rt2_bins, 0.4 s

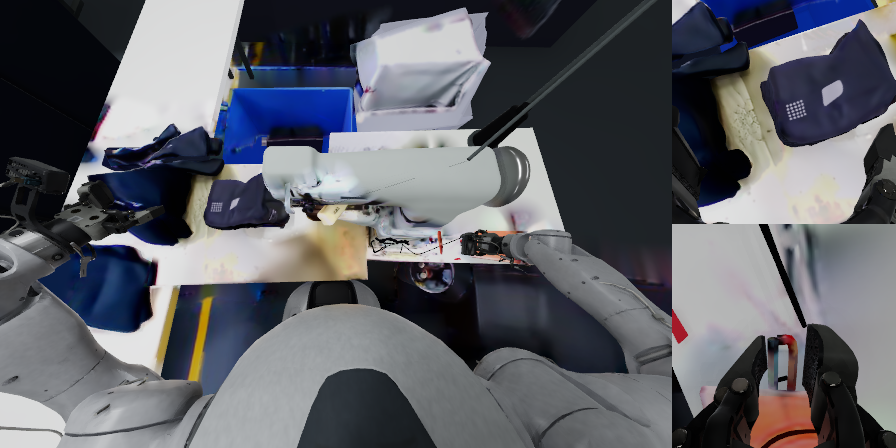R 283 -516 15, 23 31 -92, 97 -13 20, 27. L 360 457 326, 78 -29 -56, -35 -94 1, 121. Camera 190 22 746, 23 -4 -97, -3 -100 3

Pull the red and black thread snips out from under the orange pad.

0 127 127 130 127 129 128 255 128 128 128 128 128 128 0
